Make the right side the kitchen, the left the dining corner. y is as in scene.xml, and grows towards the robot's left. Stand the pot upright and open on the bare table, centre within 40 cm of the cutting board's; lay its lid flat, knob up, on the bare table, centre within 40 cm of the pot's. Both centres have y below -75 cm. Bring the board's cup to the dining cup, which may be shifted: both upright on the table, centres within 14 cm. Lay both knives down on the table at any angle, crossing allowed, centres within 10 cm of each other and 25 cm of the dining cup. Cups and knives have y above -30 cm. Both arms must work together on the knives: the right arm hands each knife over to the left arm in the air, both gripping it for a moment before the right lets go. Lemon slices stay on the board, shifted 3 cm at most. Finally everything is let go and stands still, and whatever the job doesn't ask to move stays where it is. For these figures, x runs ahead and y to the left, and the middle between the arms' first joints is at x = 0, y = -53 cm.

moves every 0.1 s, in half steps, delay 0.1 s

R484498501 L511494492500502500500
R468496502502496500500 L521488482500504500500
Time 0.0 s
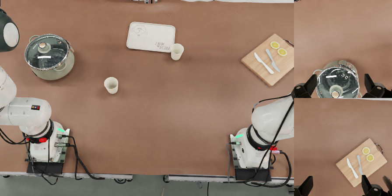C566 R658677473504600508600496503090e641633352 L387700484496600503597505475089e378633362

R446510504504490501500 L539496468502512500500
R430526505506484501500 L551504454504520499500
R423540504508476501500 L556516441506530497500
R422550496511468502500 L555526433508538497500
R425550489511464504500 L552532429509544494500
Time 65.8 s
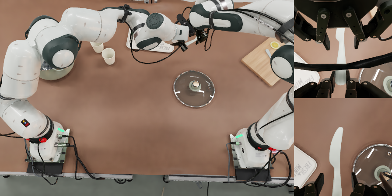C566 R566743445501600500553499415056e618633346 L553747438549582530551500414023e422656372

L506488501
L506490501
L504494499
L504498497
hold
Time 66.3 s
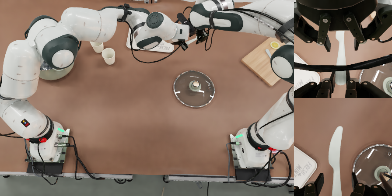C566 R566743446501600500552499415056e618633346 L553745439550581530551501414023e422656372

hold
R502488502 L484502489
R509476506 L466502480
R518458511 L440502472
R525446514 L417502467
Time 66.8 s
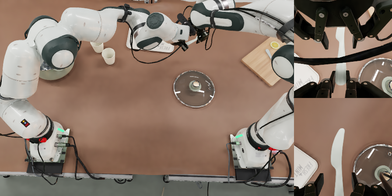C566 R567741447499600500552501414056e620633346 L552746437549582530551500414023e420654371

R542450517500502498500 L400504486
R554462518499504496500 L389506506
R567480520499510494500 L391510526500496500490
R573492521499514494500 L396512533
R577502520499520494500 L407512535
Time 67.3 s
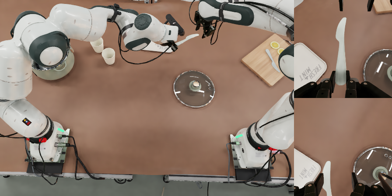C566 R575735450497600500547501411056e624631345 L536747440547582531554501416023e413648370

R577508518499524494500 L413512534500502500490
R574512513499528494500 L417512538500500500490
R571512511499530494500 L420510539
R569514512501532494500 L422508541
R569514512501532496500 L422508541500502498490
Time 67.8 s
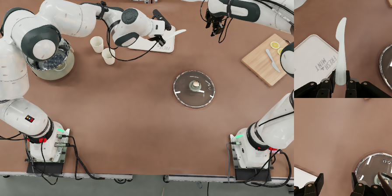C566 R589736454498600499531499405056e626631346 L522750449545583532556501417023e406646372

R570516514501532496500 L422508543
R570516516503532495500 L425508544500500498490
R570516516503532495500 L425508544
R568516516501532496500 L427508544502500498490
R568518514501532496500 L428510542
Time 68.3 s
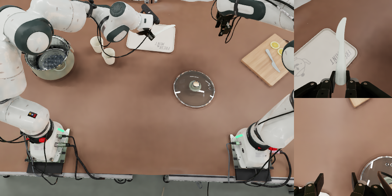C566 R602739457499600499511499401056e628631347 L508752460544584532558501419023e399645376

R568518514501532496500 L428510542502500498490
R566522516502532498500 L428512540
R566522514502532498500 L428512540500500498490
R566524514502532498500 L428512540
R564526515502534498500 L428514540500500498490
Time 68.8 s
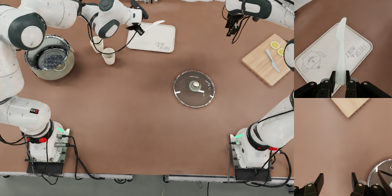C566 R615742458499600499492499400056e630631347 L493754469542585533560501420023e393645379

R564526515502534498500 L426516538
R564526515502534498500 L425518536
R564528515500534498500 L427520534499500496490
R566528514499534496500 L425520534
R566530514499534496500 L425518532499500496490
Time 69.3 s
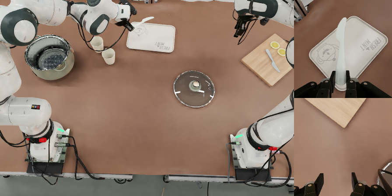C566 R627744459498600500472499404056e632631348 L478756477540585533562501421023e385645381

R568532514501534496500 L427516532500500498490
R568534514501534496500 L424516528
R569534512499532496500 L424516526500500498490
R569532510499532496500 L423516522
R569530510499534496500 L421516523500500498490
